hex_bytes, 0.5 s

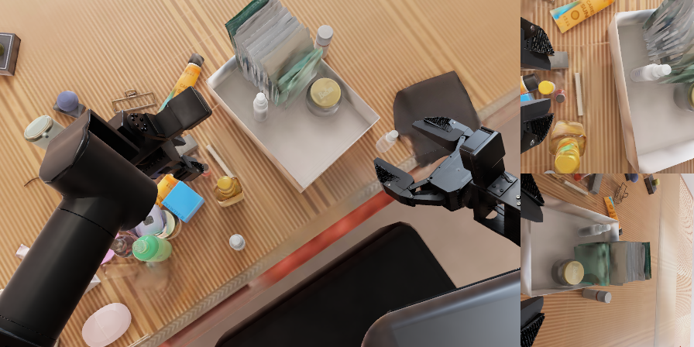R 220 791 212, -57 56 60, 74 1 68, 82. L -134 862 208, 27 94 19, 54 2 -84, 34. Camera 1003, 0 98 19, 100 0 0

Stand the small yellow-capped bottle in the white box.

8008008008008008000006BC8158E77897278CC9BA
